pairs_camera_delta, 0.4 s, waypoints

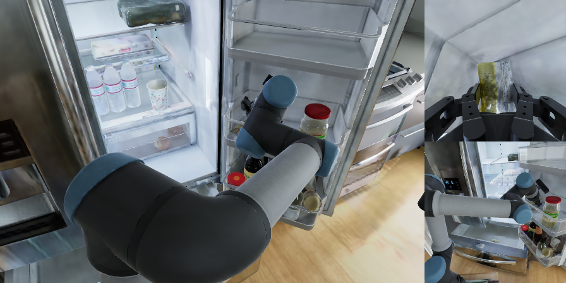R 142 -76 973, -5 14 99, 82 57 -4, 45. Camera 1172, 0 -77 -63

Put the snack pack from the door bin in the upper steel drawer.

position x=+4 y=-54 z=-50 rotation rx=+24.1 ry=+10.3 rz=-18.2 grip=-39
